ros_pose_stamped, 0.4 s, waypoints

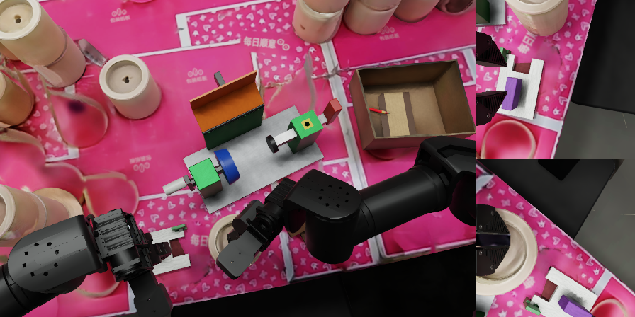R 233 19 139, -20 28 -94, 83 55 -1, 15. L 258 202 185, -1 -1 -100, -18 98 -1, 33. Camera 213 28 1021, 24 -6 -97, -25 -97 0
right_pose: {position: {x: 0.2326, y: 0.0190, z: 0.1393}, orientation: {x: -0.466, y: -0.867, z: -0.079, w: 0.156}}
right_gripper: {position: 0.0154}
left_pose: {position: {x: 0.2576, y: 0.2016, z: 0.1852}, orientation: {x: 0.089, y: -0.996, z: 0.004, w: 0.003}}
left_gripper: {position: 0.0334}

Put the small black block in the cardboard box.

right_pose: {position: {x: 0.2470, y: -0.0045, z: 0.2139}, orientation: {x: -0.464, y: -0.869, z: -0.085, w: 0.153}}
right_gripper: {position: 0.0000}
left_pose: {position: {x: 0.2575, y: 0.2016, z: 0.1854}, orientation: {x: 0.089, y: -0.996, z: 0.004, w: 0.003}}
left_gripper: {position: 0.0339}
